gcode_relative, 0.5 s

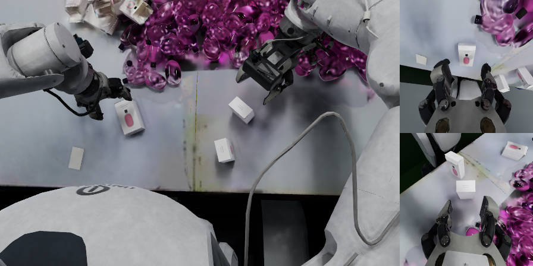R 329 -148 86, -62 56 -55, 67 74 0, 67. L 311 177 86, -15 -6 -99, 41 -91 -1, 67. Camera 154 -194 854, 11 21 -97, 2 -98 -21

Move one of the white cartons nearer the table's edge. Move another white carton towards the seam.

T1 G91 G1 X-7.5 Y4.9 Z-16.6 A0.1 B-0.1 C-0.1 S66.5
T2 G91 G1 X-7.3 Y-3.0 Z-18.9 A0.0 B0.0 C-0.9 S66.0
